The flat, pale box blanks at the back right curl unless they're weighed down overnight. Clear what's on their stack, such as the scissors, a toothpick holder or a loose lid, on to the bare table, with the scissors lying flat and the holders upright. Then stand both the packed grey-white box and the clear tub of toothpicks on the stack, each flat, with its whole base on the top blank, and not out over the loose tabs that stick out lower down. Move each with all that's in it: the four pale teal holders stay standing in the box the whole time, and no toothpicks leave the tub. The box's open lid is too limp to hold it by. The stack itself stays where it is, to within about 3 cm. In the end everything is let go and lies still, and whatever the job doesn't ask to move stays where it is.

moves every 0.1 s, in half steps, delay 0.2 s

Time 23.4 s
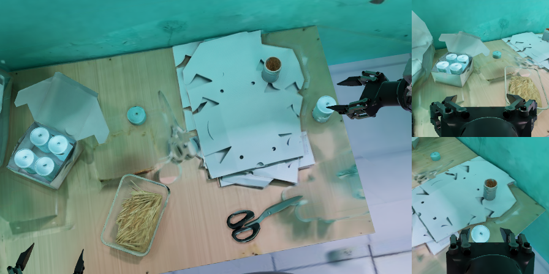C573 R564757354448581527544498590062e650670260 L426750277510559580599505484097e461719136

R453496527500508500500e480516528
R453498535500510500500
R443496534501508502500
R457498530501506502500
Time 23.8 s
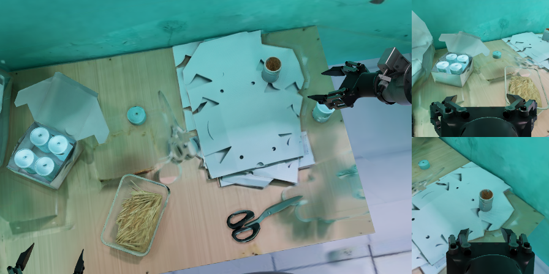C573 R554757361451581531551498586064e646672266 L426750277510559580599505484097e461719136

R472502519500504500500
R477498516500504500505e483488522
R479500515500504500505e483484522
R484502512501504498500
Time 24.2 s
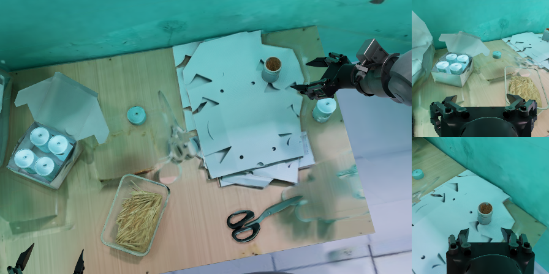C573 R546756366451581533554498584065e642674272 L426750277510559580599505484097e461719136

R485506508
R486502506
R488500507498502501500
R490500508e489480516
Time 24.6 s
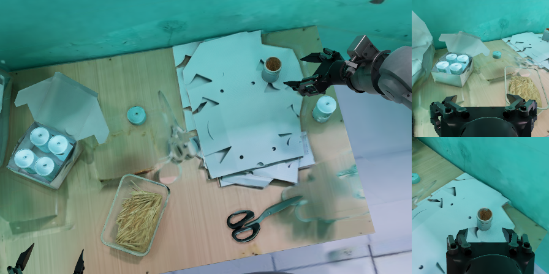C573 R543756369453581535556497583069e639672275 L426750277510559580599505484097e461719136

R489500509500504500500e488476515
R494504507
R496508499
hold
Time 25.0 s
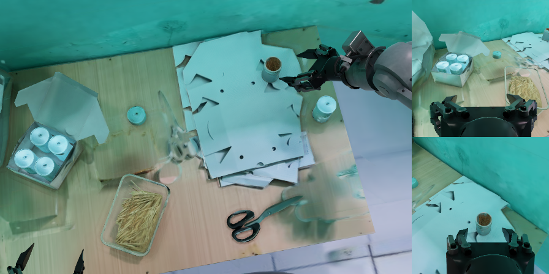C573 R541756371453581535558498581069e638669277 L426750277510559580599505484097e461719136

hold
hold
R489518511
R475536522
R466552526500500500495
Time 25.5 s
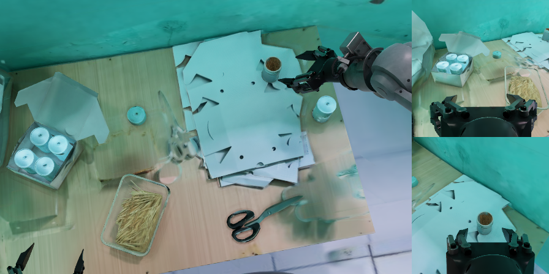C573 R540757371453581535558498581069e636670278 L426750277510559580599505484097e461719136

R466550524500500500495
R477536516
R484526512e473498522
R486522513e476494520
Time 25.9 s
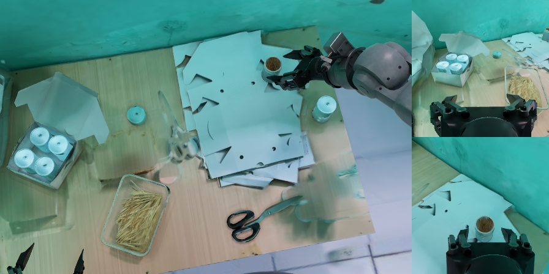C573 R534765376453581536558498581065e630673284 L426750277510559580599505484097e461719136

R494518507499498498464
R498508501498500499464
R500500500500500500474
R500500500500500500488
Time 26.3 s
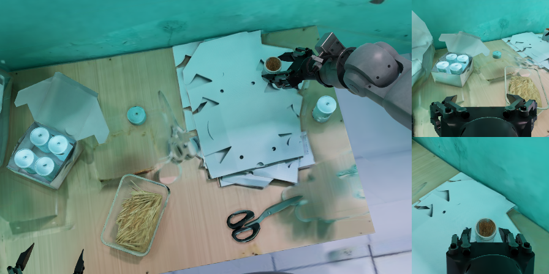C573 R532769377453581535558498582048e627673287 L426750277510559580599505484097e461719136

R500500500500500500488
R500500500500500500488
R500486500
R500472500
R499462502
R498460499
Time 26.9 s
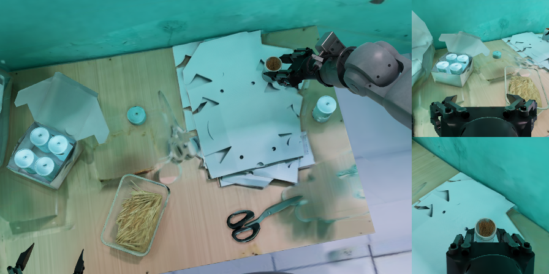C573 R532767378453581535558498581041e627672286 L426750277510559580599505484097e461719136

R498476499
R498490499
hold
hold
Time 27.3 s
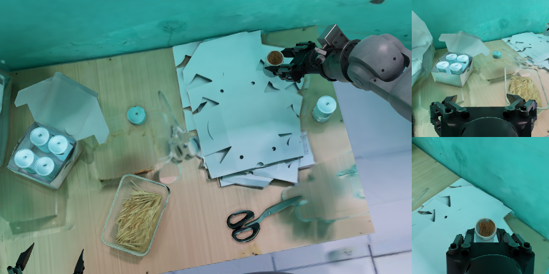C573 R532762378453581535558498581041e628670286 L426750277510559580599505484097e461719136

R509492474
R516486448
R524482434
R525482430
R528484429
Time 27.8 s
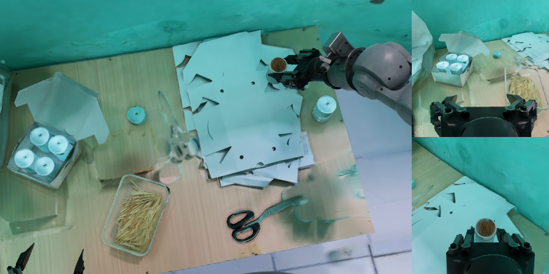C573 R534761371453581535558498581041e633669282 L426750277510559580599505484097e461719136

R520490451
R521494452
R528492443e534480458
R535494431e542478445
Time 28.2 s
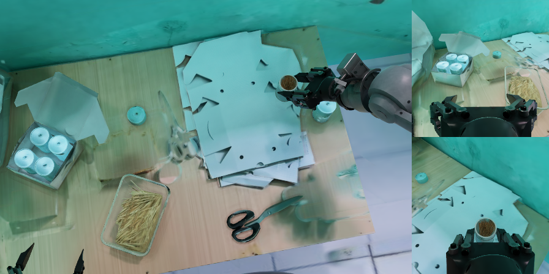C573 R539758360453581535558499581041e641667273 L426750277510559580599505484097e461719136

R526498451
R528502452
R533498447
R543502435
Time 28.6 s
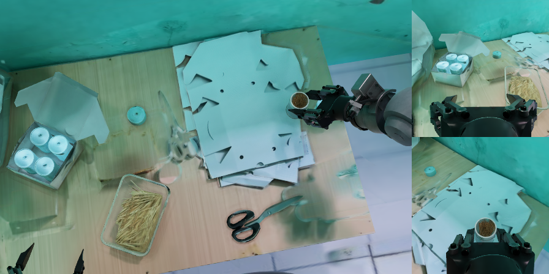C573 R544757349453581535558499582041e648665264 L426750277510559580599505484097e461719136

R529500454
R531504457
R538504450
R549510441
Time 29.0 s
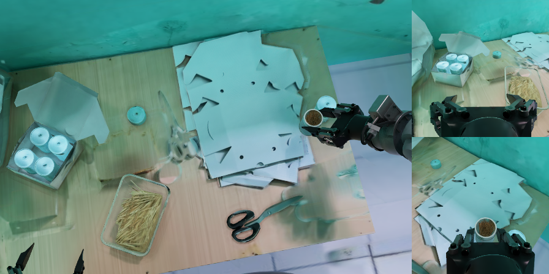C573 R551757339453581535558498581041e653665254 L426750277510559580599505484097e461719136

R534506460
R533512461
R541518455
R552524448
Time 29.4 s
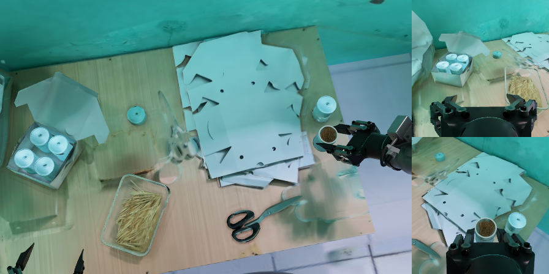C573 R558758330453581535558498582041e658665242 L426750277510559580599505484097e461719136

R535516464
R521524477
R513532483
R515538481
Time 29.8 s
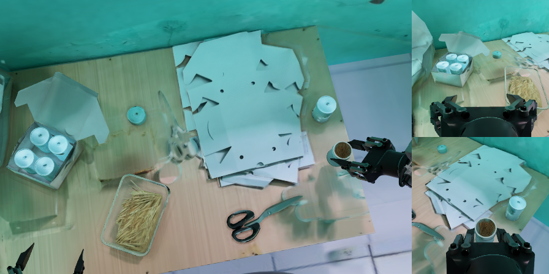C573 R565762323453581535558498581041e660665233 L426750277510559580599505484097e461719136

R516532488
R510518494
R507516498
R502516501
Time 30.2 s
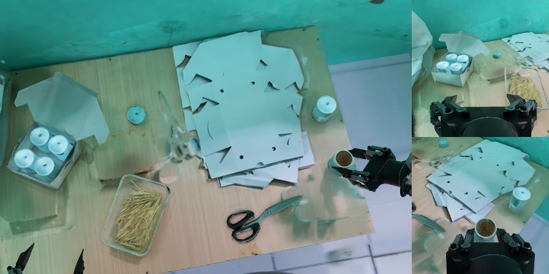C573 R567767320453581535558499582041e660665233 L426750277510559580599505484097e461719136

R502520499
R501516498
R502516499
R500516500
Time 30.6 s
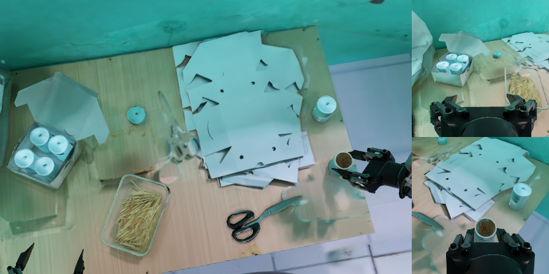C573 R568770320453581535558499581041e660665234 L426750277510559580599505484097e461719136

R502516501
R500510500
R502504499501500498519
R500502500500500500519
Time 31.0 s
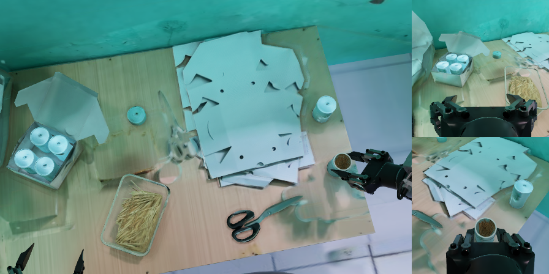C573 R568772320453581535558498581041e660665235 L426750277510559580599505484097e461719136

R500502500500500500515
R501502498500500500505
hold
hold
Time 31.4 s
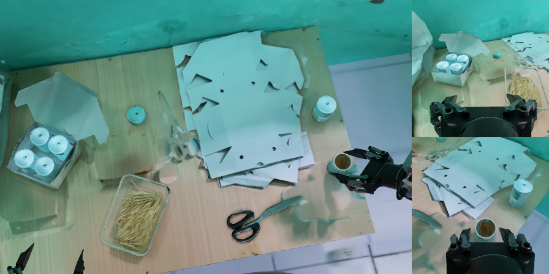C573 R568773320453581535558498581058e660665235 L426750277510559580599505484097e460719136

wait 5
R507476496 L517508513492504498485
R513452491 L532516527486510496485
R519432491 L543514539485514496469e339450506
R522426489 L543518539483514493477e267380505
R521438491 L538530519480514497485
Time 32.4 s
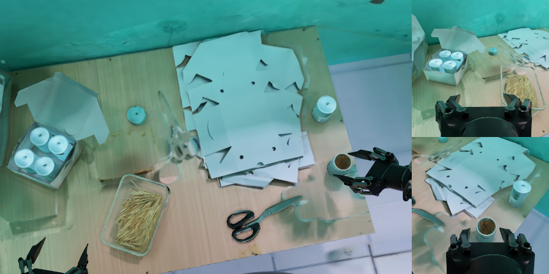C573 R570766317453581534558499582059e661665228 L430751282515564576598500480078e446716139

R532446490 L533526517482512497476
R541454486 L530518519486510496479e385434558
R542460489 L524518517488510499485
R534468491 L519516514490506499495
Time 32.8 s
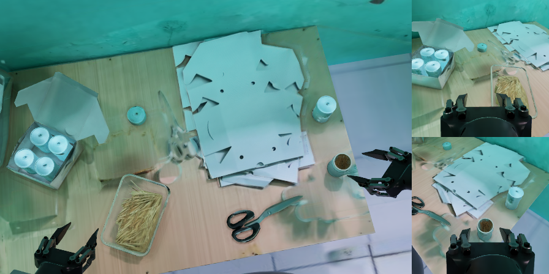C573 R575757314453581534557499582059e661664218 L437755287523571567596495473052e416700144

R524476494e499486475 L513510512494504498500e450466540
R521480498e498484483 L512508509494504498485e452464539
R517482498 L511512507492504498485
R517484498 L510508509494504498489
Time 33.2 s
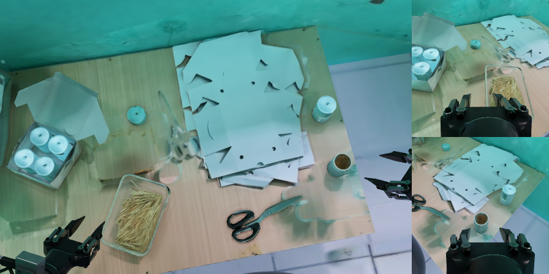C573 R581752312453581535558499581059e661664209 L441757290526574562595492469041e402693154

R516490496 L508506508496504499500e463464538
R513490497 L506506508496502501500e460452539
R511490499 L505508504496502501500
R511490499 L507504504496502499500
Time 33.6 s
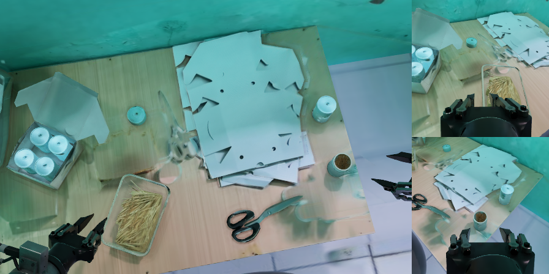C573 R584750311453581535558498582059e661663206 L443758292529576558594489467028e396687160

R513492499 L507506506496502499500e472462536
R510492501e499488496 L502504507e471452538
R506494502e500488500 L500504500
R503494503
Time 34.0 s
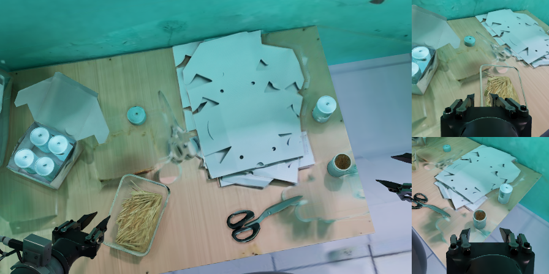C573 R586749310453581535558499582059e660662204 L445759293530577556593488466028e391681166

R501496504
hold
hold
hold
